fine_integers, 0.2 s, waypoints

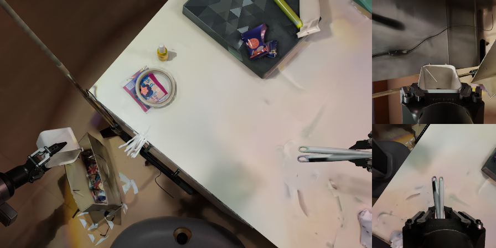R 386 -281 201, 1 19 -98, 100 -1 1, 19. L 363 367 -181, 56 -50 -66, -52 41 -75, 77. Camera 304 30 882, 16 0 -99, 9 -100 2
38603,-28102,20102,-21377,-21103,-2122,1941,36345,36744,-18051,-11131,23575,-10773,7702

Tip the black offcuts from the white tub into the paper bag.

38591,-28105,20088,-21352,-21108,-2101,0,37452,38011,-20038,-10619,23738,-10081,4562
